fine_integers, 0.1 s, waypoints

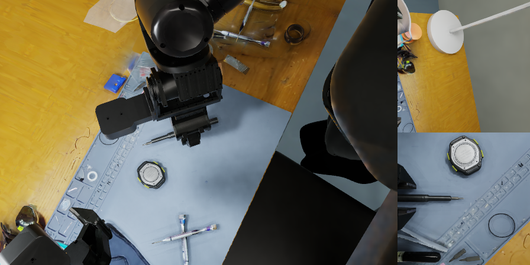R 335 -47 16, 0 1 -100, 80 -60 0, 24. L 360 231 227, 79 -10 -60, -14 -99 -2, 107. Camera 147 192 962, 17 -25 -95, -83 -56 0
33499,-4696,1580,-28076,-13952,-90,2415,36031,23120,22694,27614,-2121,13859,10740

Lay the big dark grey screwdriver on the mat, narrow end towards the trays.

33543,-4730,1673,-28244,-13789,-95,2381,36031,23120,22694,27614,-2121,13859,10740
